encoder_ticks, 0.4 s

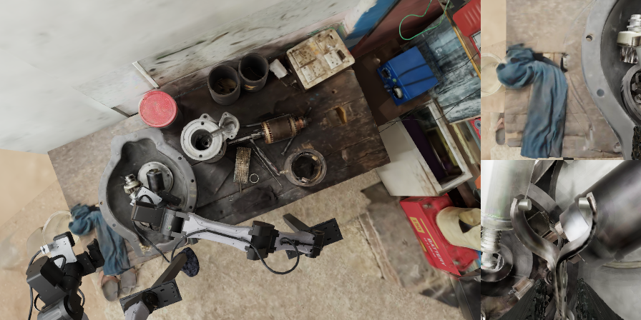R joints 56 135 136 -70 6 15, 311 125 148, 28 22 -93, 64 -77 1, 21. L joints 11 75 99 -85 5 10, 268 347 323, 48 0 -88, -1 -100 -1, 93. Camera 292 -147 1404, 5 -1 -100, -35 -94 0
2687,3586,3591,1248,2120,2218,21,2173,2904,3175,1080,2110,2160,93

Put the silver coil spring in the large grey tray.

2665,3427,3506,1191,2087,2143,21,2173,2904,3175,1080,2110,2160,93
